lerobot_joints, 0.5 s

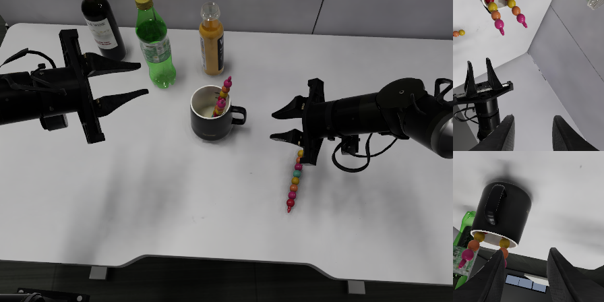R joints 17 102 -59 61 40 61, 341 -73 144, 23 68 -70, -97 8 -24, 33. L joints 3 73 -48 -78 56 -42, 312 153 295, 51 -78 -37, 80 26 55, 29. Camera 18 0 703, 43 3 -90, 7 -100 0
{"right_j1.pos": 17.2, "right_j2.pos": 101.8, "right_j3.pos": -58.7, "right_j4.pos": 61.0, "right_j5.pos": 40.4, "right_j6.pos": 60.6, "right_grip.pos": 33, "left_j1.pos": 2.7, "left_j2.pos": 72.5, "left_j3.pos": -47.7, "left_j4.pos": -77.7, "left_j5.pos": 56.4, "left_j6.pos": -42.1, "left_grip.pos": 29}

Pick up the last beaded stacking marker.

{"right_j1.pos": 25.0, "right_j2.pos": 92.3, "right_j3.pos": -50.6, "right_j4.pos": 12.6, "right_j5.pos": 37.8, "right_j6.pos": 71.7, "right_grip.pos": 34, "left_j1.pos": 2.7, "left_j2.pos": 72.5, "left_j3.pos": -47.7, "left_j4.pos": -77.7, "left_j5.pos": 56.4, "left_j6.pos": -42.1, "left_grip.pos": 30}
